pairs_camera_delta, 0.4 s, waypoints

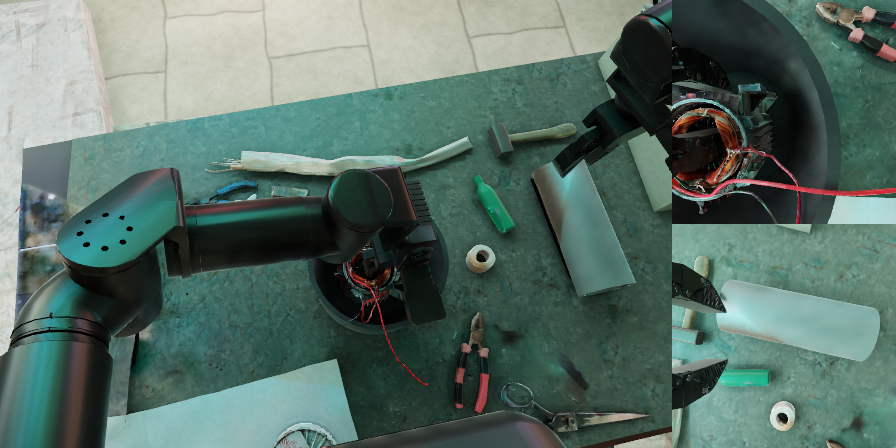R 411 -104 770, 0 33 94, -91 39 -14, 52. L 94 77 813, 0 33 94, -97 22 -8, 42. Camera 870, 0 -33 -94

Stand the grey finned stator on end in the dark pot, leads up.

R: position x=+0 y=+0 z=+0 rotation rx=+0.1 ry=-0.1 rz=-0.1 grip=+1 | L: position x=+2 y=+4 z=+1 rotation rx=-0.2 ry=+0.2 rz=+0.5 grip=-42
